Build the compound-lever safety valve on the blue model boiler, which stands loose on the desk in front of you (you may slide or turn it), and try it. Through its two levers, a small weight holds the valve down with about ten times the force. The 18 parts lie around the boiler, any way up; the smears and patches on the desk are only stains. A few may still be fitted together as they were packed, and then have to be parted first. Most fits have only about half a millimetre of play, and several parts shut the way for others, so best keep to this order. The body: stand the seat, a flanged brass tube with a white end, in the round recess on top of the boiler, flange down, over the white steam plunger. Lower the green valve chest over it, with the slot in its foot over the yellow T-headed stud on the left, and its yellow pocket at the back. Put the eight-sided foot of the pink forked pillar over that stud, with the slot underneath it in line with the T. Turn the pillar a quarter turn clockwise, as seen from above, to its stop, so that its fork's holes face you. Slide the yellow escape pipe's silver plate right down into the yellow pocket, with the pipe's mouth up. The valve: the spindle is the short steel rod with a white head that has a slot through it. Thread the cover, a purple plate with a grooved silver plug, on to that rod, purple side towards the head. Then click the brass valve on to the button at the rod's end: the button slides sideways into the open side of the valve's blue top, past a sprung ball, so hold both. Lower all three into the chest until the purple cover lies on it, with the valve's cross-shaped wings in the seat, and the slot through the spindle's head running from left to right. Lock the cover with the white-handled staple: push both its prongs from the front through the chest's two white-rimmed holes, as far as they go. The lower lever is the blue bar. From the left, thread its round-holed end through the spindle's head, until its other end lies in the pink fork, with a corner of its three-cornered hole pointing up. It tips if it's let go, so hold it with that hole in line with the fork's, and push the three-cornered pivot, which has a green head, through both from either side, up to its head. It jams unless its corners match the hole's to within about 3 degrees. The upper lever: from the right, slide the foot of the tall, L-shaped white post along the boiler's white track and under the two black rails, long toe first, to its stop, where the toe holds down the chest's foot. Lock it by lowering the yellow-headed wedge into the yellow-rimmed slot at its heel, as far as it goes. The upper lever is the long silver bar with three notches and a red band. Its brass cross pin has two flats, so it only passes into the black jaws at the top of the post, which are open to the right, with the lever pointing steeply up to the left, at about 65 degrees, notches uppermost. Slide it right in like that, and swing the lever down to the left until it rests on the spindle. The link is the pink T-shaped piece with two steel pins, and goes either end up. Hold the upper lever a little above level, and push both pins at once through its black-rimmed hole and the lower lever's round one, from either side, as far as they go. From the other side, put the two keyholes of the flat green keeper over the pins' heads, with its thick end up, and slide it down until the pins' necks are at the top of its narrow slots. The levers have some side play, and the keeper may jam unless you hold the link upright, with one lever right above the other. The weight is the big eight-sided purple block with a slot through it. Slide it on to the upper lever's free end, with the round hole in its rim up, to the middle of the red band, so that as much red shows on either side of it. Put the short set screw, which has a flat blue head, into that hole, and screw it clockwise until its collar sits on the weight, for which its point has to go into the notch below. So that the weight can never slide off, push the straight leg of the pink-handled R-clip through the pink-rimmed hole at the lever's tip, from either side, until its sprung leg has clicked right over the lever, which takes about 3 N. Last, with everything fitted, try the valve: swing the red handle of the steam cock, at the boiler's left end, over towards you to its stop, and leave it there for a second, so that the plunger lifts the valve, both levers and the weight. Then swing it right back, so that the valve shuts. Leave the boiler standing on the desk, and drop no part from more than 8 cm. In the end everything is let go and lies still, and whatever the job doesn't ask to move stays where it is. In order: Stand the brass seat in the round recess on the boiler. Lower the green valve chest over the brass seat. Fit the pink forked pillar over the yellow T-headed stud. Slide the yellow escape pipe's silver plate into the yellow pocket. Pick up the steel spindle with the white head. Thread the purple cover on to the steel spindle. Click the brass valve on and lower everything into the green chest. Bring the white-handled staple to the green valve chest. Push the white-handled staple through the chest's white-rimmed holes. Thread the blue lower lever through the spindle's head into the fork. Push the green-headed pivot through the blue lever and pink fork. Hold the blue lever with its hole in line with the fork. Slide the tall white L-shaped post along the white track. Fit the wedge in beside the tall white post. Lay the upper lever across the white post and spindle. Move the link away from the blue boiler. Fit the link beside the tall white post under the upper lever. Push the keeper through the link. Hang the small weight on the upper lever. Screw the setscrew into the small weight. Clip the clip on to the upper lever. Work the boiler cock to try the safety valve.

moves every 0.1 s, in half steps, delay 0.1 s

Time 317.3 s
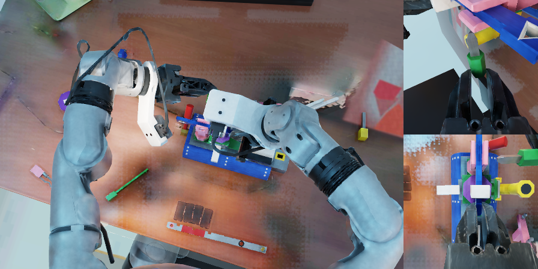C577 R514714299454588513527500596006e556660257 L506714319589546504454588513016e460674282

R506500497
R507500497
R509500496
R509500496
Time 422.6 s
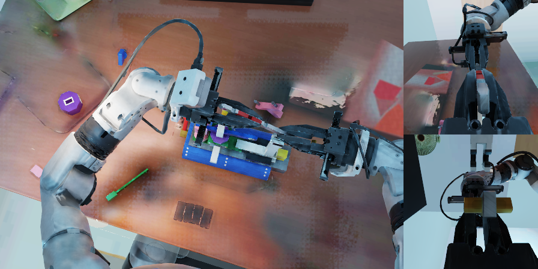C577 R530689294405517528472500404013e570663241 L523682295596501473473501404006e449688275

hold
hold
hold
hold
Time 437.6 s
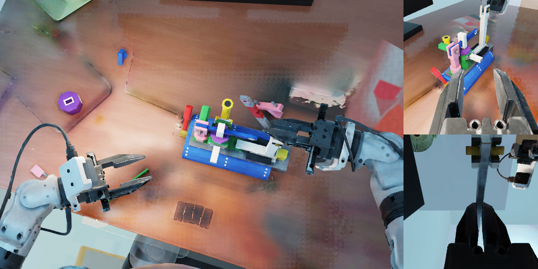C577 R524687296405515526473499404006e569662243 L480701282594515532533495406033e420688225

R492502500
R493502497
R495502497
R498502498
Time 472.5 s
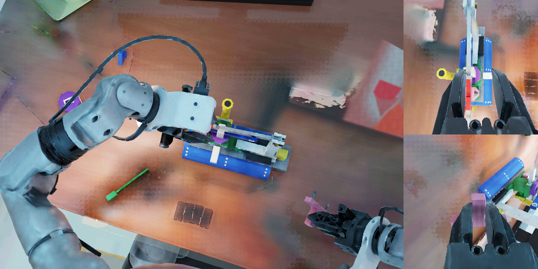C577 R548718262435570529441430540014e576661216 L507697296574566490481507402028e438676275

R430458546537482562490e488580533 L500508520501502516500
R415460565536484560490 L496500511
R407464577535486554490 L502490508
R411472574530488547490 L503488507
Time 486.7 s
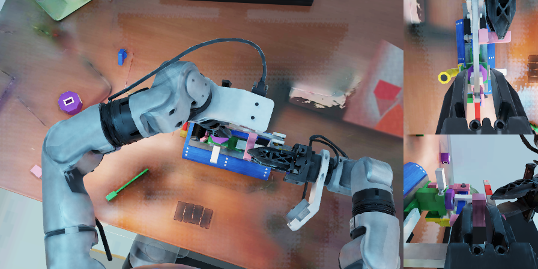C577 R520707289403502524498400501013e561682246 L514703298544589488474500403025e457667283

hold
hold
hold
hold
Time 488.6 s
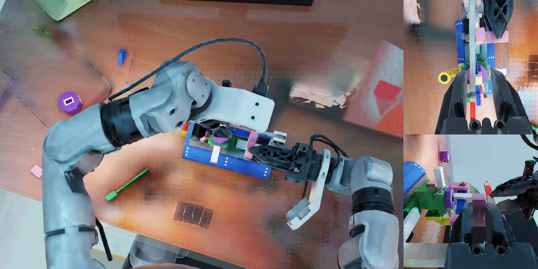C577 R520707290403501525500400503013e560682247 L514703298544589488474500404026e457667283

R500500502504496497490
R500500502507498497490
hold
R496500503504502497490
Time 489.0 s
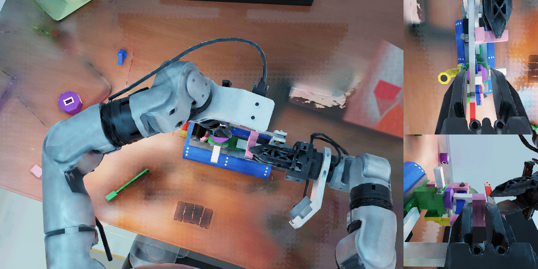C577 R520707290403501523499400501013e559682248 L514703298544589488474500404026e457667283

R498500502500502498490
hold
hold
hold
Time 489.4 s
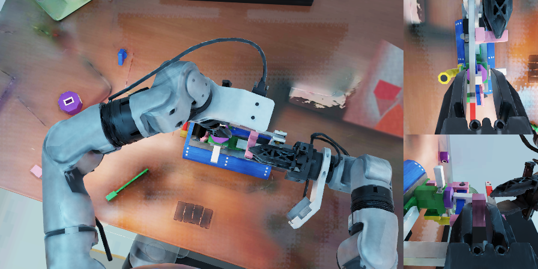C577 R520707290403501524499400500013e560682247 L514703298544589488474500404026e457667283

hold
hold
R500500500
hold
hold
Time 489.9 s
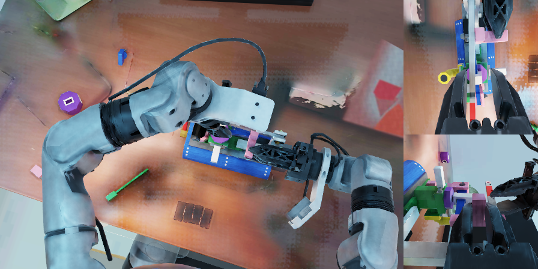C577 R520707290403501524499400501013e560682247 L514703298544589488474500404026e457667283

hold
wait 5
R500500500498498500490
R500500500500496500490
R502500500504496499490
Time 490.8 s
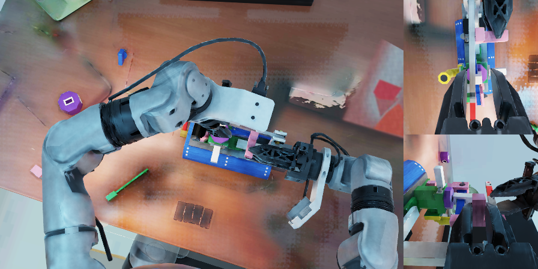C577 R520707290403501524499400501013e560682247 L514703298544589488474500404026e457667283

R500502500506500499490
R500502500504506497490
R498500502500506500490
R497496505494506501490
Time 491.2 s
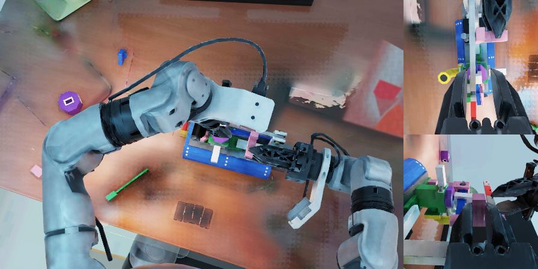C577 R520707290403502525498400498013e560682247 L514703298544589488474500404026e457667283

R502498508492502502490
R501496506493498503490
R503498506496494501490
R502500500500490500490
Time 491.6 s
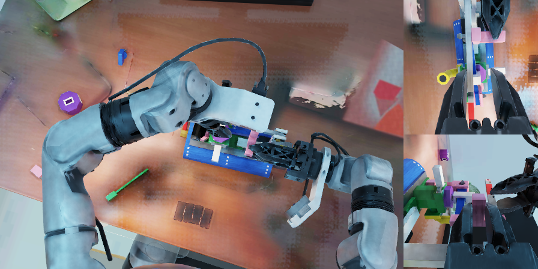C577 R520707291403501526499400502013e560682247 L514703298544589488474500404026e457667283

R502500500506494497490
R502502500509496496490
R500502498506500497490
R498504500502504498490
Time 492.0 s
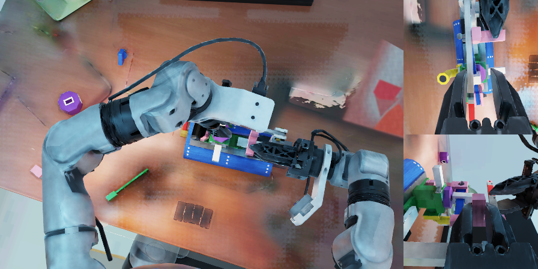C577 R521707291403501522499400499013e558681249 L514703298544589489474501403026e457667283

R498502500498504500490
R500498502496502501490
R500500502
Re496490509
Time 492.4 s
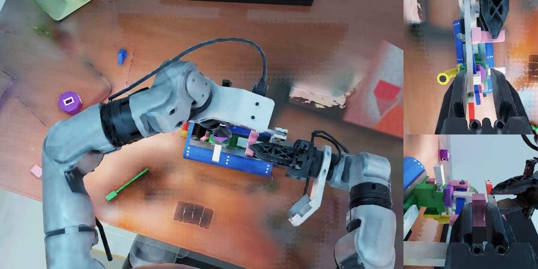C577 R521707291403501524498400499013e559681248 L514703298544589489474501403026e457667283

Re498490509
hold
R500500500
hold
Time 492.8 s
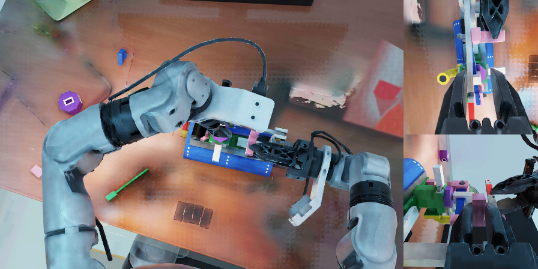C577 R521707291403501524499400500013e559680249 L514703298544589489474501403026e457667283

hold
hold
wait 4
R500500500498498500490
R500500500498496502490
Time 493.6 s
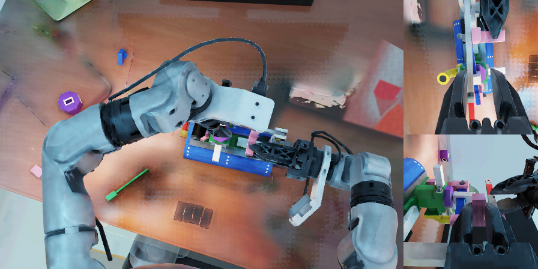C577 R521707291403501524499400500013e559680249 L514703298544589489474501403026e457667283

R502500500502496500490
R502502500507496497490
R500502500507500497490
R500502500506508499490
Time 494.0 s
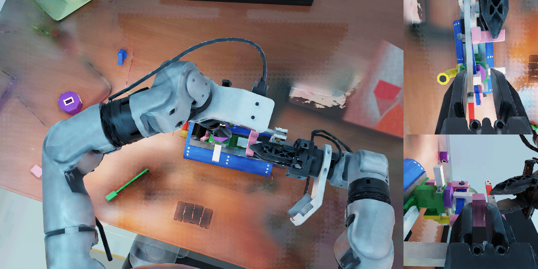C577 R521707291403501522499400499013e558680250 L514703298544589489474501403026e457667283

R496500501498510502490
R494496503493510503490
R499496506491502504490
R501496504489496504490
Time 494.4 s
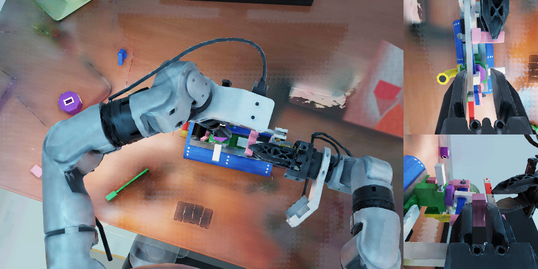C577 R520707291404501527499400500013e560681248 L514703298544589489474501403026e457667283

R503498504496490501490
R504498501502488500490
R504500499508492498490
R502502498512496498490
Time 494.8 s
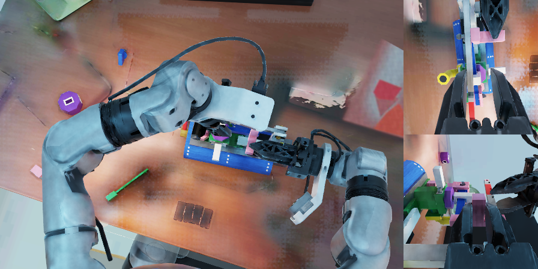C577 R521707292403501522499400503013e557680251 L514703299544589489474501403026e457667283

R500502498508502498490
R498502500504508499490
R498500500498506500490
R498496500494502503490
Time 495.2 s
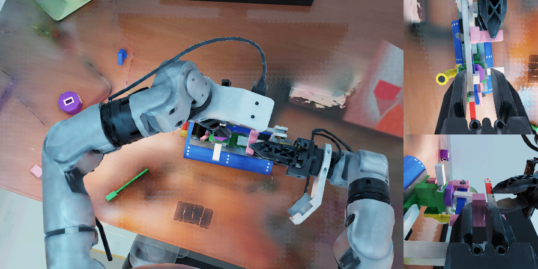C577 R521707292403501523498400498013e558680250 L514703298544589488474500403026e457667283

hold
R502498502
hold
hold
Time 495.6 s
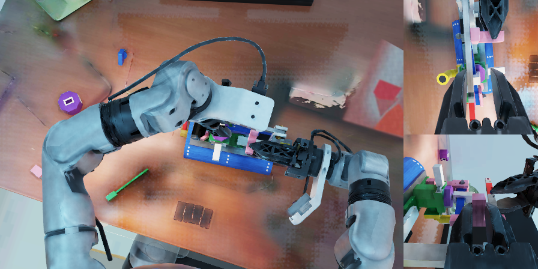C577 R521707292403501524499400500013e558680250 L514703299544589489474501403026e457667283

R500500500
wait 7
R500500498
R499500496
hold
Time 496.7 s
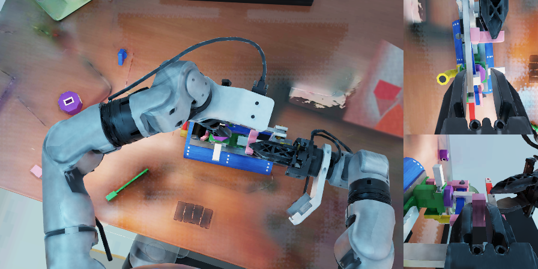C577 R521707292403501524499400500013e558680250 L514703298544589489474500403026e457667283

hold
hold
hold
hold
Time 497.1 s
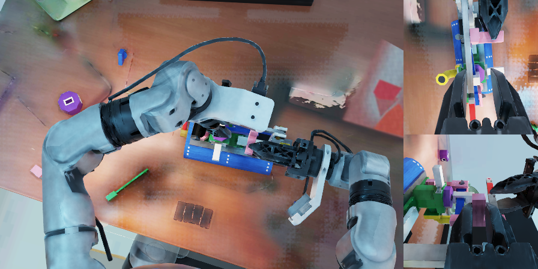C577 R521707291403501524499400500013e559680249 L514703298544589488474500403026e457667283

hold
hold
R502502500500496500490
R502500500500494500490
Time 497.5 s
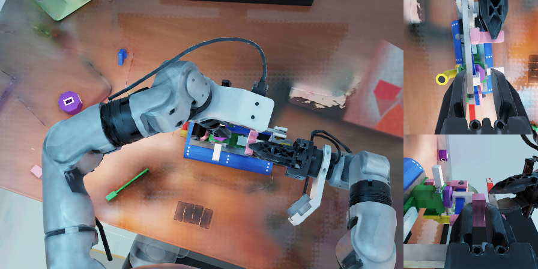C577 R520706291403500524500400500014e558680250 L514703298544589488474500403026e457667283

R504506499499490496490
R504504499499490496490
R504504499499492496490
R502504500500494498490
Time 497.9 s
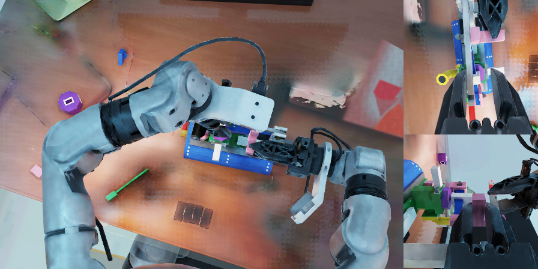C577 R521706291402500521500400500014e556680252 L514703298544589489474500403026e457667283

R502504500
R502504502
R502504502
hold
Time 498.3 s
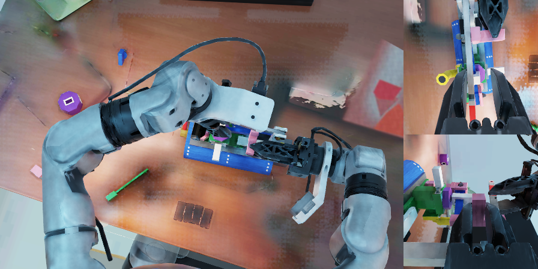C577 R521706291402501520499400500014e556679252 L514703298544589489474500403026e457666283

hold
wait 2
R500500500500500500490 L488480502
L476458505
L446450486502486491507
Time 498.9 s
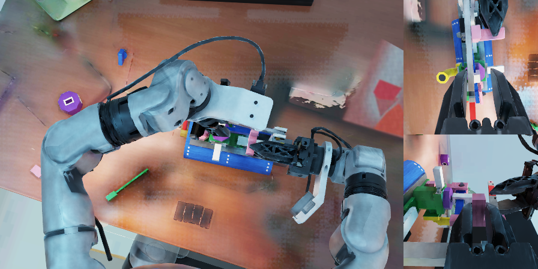C577 R521707291402502520498400500014e556679252 L512701299544589489475500403026e455666282

L424456466504472481507
L403484441507460472500
L401504430508458466500
L397522430512456465500
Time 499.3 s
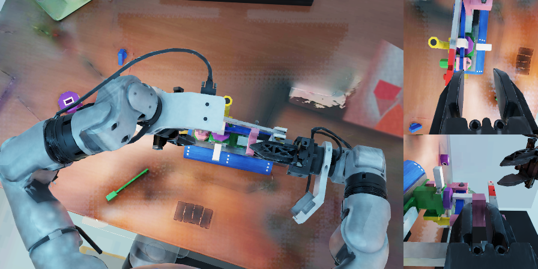C577 R521707291402502520498400500014e556679252 L497698294554584499496501400032e438670274

L405520439519458464500
L409528451522458465500e417558294
L410524469532458465500e460546272
L410536479533460471500
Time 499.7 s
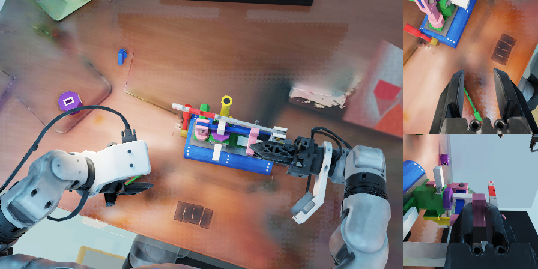C577 R521707291402502520498400500014e556679252 L480709280566575510522494403032e420683248

L408552477532462477500
L411576471523468483500
L417596461513472483500
L435596458507480484500
